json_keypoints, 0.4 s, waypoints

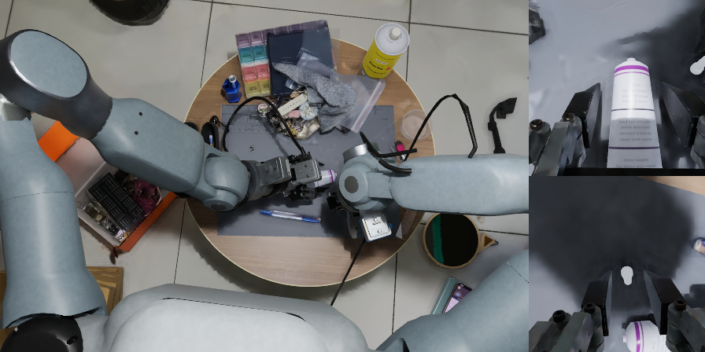R 279 -176 19, 0 0 -100, -39 92 0, 29. L 332 -129 20, 23 -67 -70, -95 -32 0, 50. Camera 142 -20 1064, 17 2 -99, 12 -99 0
{"right": {"points": [278.4, -175.9, 138.8, 288.2, -198.6, 18.9, 269.4, -153.5, 18.7]}, "left": {"points": [304.1, -48.0, 104.5, 298.5, -139.8, 19.9, 365.1, -117.3, 20.1]}}

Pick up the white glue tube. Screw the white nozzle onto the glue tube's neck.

{"right": {"points": [279.7, -175.3, 134.8, 288.2, -198.7, 14.9, 269.5, -153.4, 14.7]}, "left": {"points": [306.3, -49.3, 98.1, 300.4, -141.7, 13.9, 367.6, -118.9, 14.1]}}
